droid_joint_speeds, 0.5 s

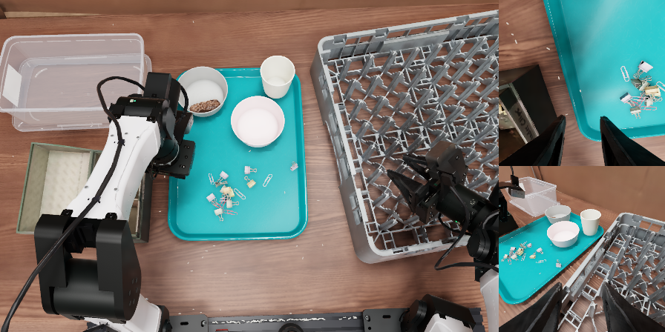R joints -21 53 30 -22 -55 -37, 272 -206 204, 69 60 -40, 65 -76 -1, 39. L joints -8 102 74 -62 -1 4, 317 214 102, -1 0 -100, -20 -98 0, 34. Camera 61 61 906, 30 0 -95, -3 -100 -1

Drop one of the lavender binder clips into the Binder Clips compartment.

[0.00, 0.00, 0.00, 0.00, 0.00, 0.00, 0.57, -0.28, 0.16, 0.03, 0.13, 0.00, -0.10, 0.63]
